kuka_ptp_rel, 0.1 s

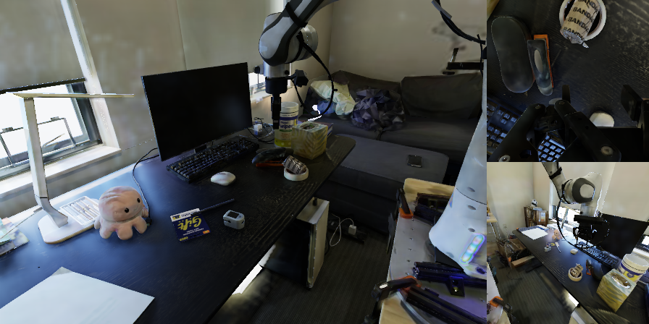R joints -13 15 -7 -118 2 135 -45, 562 -197 215, 2 -3 -100, -44 90 -4, 59. Camera 162 615 506, 51 -74 -44, -84 -54 -5

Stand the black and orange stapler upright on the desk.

PTP_REL {A1 -1.09, A2 3.97, A3 0.27, A4 3.54, A5 0.68, A6 0.32, A7 -1.65}
GRIP(60.1)
